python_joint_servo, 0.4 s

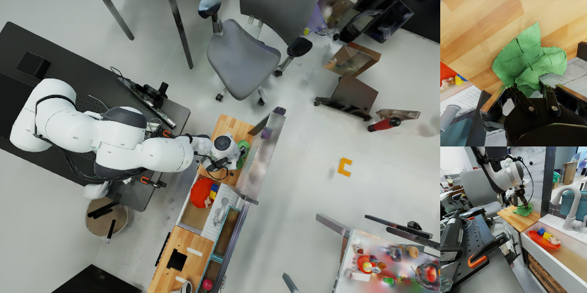R joints 4 63 11 -91 -57 166 84, 674 202 55, 31 1 -95, 37 92 13, 51. Camera 614 91 1151, -6 12 -99, 90 44 0
arm.servo_j([0.064, 1.096, 0.186, -1.583, -0.990, 2.895, 1.473])
arm.gripper.move(0.051)

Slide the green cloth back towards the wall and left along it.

arm.servo_j([0.065, 1.098, 0.187, -1.581, -0.991, 2.896, 1.473])
arm.gripper.move(0.011)
